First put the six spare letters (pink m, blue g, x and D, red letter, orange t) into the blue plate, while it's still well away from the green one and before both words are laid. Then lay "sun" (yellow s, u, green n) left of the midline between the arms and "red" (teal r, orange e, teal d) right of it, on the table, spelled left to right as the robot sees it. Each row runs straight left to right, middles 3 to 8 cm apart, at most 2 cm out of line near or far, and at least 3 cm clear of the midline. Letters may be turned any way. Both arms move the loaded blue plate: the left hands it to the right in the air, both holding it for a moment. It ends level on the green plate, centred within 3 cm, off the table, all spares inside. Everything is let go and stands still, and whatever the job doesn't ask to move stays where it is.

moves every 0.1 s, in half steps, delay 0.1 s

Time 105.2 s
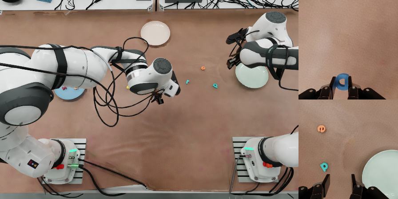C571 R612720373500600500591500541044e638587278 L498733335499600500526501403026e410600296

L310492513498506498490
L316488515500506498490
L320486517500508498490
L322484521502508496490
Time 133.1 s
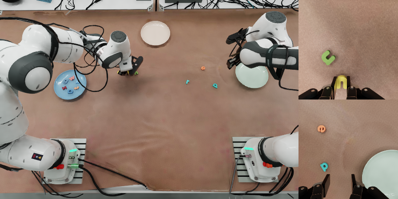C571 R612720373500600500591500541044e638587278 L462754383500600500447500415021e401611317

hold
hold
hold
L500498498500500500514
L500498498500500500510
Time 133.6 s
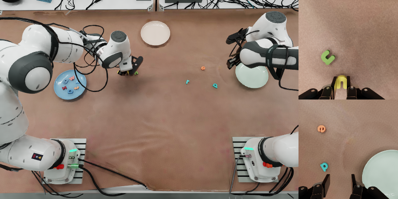C571 R612720373500600500591500541044e638587278 L462754383500600500447500415021e401611317

L500498498500500500510
hold
hold
hold
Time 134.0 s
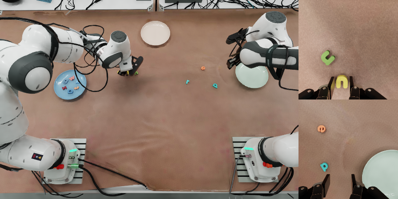C571 R612720373500600500591500541044e638587278 L462754383500600500447500415031e401610316

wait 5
L498478500
L498458500
L488418498496490498500
L478386494492478496500
L440374485484456490490
L404374478478440486490
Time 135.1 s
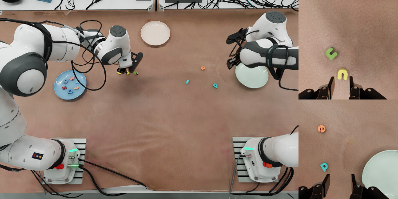C571 R612720373500600500591500541044e638587278 L461741384500600497455497411031e397605312

L365406468474430482491
L339438459472426481500
L331470455472424479500
L333488453472424479500
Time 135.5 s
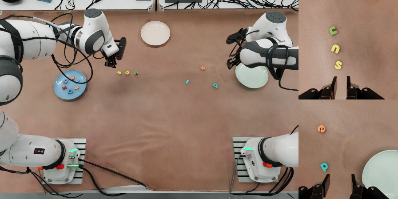C571 R612720373500600500591500541044e638587278 L443729382508599487486488402021e390597303

L337496455474424480500
L339498459474426480500
L341496461476426480500
L341494463476424480500
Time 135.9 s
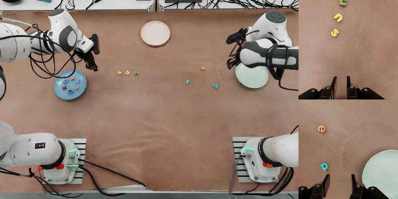C571 R612720373500600500591500541044e638587278 L413729376524594478528471408021e381593297

L343494467478424480500
L345492469478422480500
R492512494 L346492471478420480500
R484524486 L348492473476418480500
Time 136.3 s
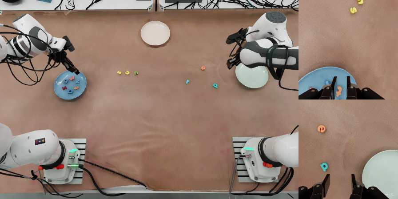C571 R612720373500600500591500541044e637587278 L388729371540589478556457429021e373592294

R470544473500486500500 L350496475476418480500
R459562461500474500500 L350500479476418480500
R451574449500456500500 L352516485476418480500
R449580443500444500500 L350532493476418480500
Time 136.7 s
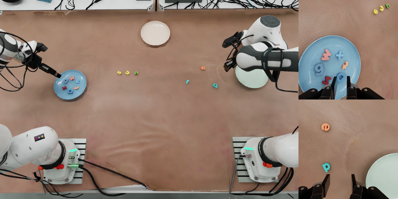C571 R608725371500600500588500548044e636588281 L366727365552584483573446458021e367592293

R451576443502438500500 L376562504480426482500
R455572445502438500500 L400586512482434484500
R465558455502448498500 L444590519488456486500
R475544464502458498500 L472584525494474492500
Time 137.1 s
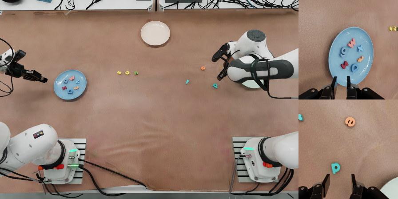C571 R600737364499600499570501571044e633589286 L347734361562578494578438492021e358596296

R488526476502472498500 L487560530500486496500
R496512484502484498500 L491536532504490498500
R504504490504492498500 L493516530506490500500
R504500492504494498500 L493508528506492500500
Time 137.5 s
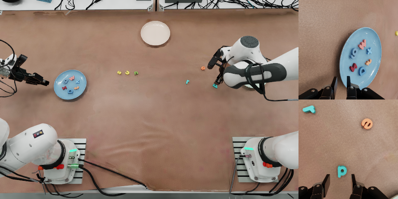C571 R597741361499600498560502580044e631591289 L346742361564576494576435499021e353601302

R504498490 L494508526506492500500
R506500490 L496508524506492500500
R504498490 L496510518504494500500
R504496490 L496510510
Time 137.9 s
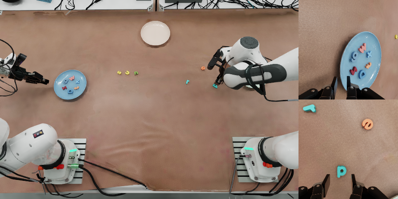C571 R597742361500600499558501581044e631591289 L345741363564576498576436500021e353601303

R502494494 L498510506
R502492496 L498506504
R502490498 L500504502
R502490498
